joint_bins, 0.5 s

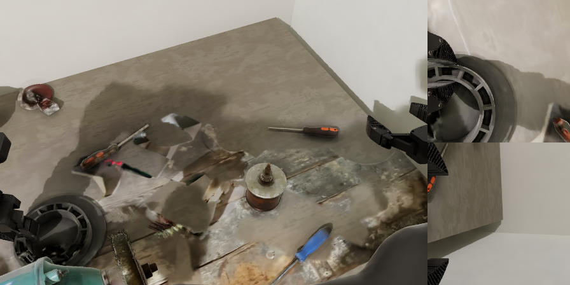R joints 21 -9 -4 -137 -10 38 5, 474 -221 132, 94 15 -30, 16 -99 -1, 105. L joints 54 103 30 -81 84 50 -16, 380 576 36, 17 -3 -99, -17 -99 0, 26. Camera -42 267 784, 61 -12 -79, -19 -98 0

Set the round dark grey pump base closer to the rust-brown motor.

128 128 128 128 128 128 128 255 109 123 131 118 124 150 130 0
